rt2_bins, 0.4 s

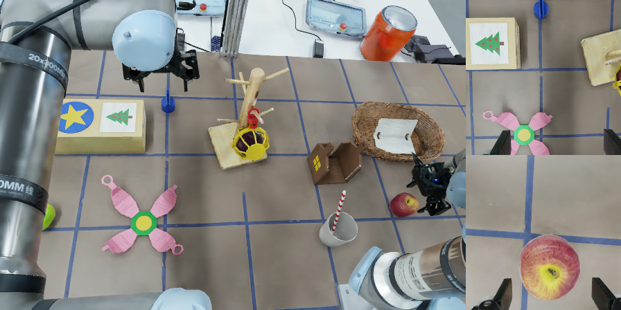R 346 -519 87, 0 0 -100, 100 7 0, 80. L 494 232 386, 5 -5 -100, 2 -100 5, 88. Camera 1 199 954, 49 -16 -86, -8 -99 14

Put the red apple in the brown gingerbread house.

0 128 129 113 128 128 128 0 128 128 128 128 128 128 0
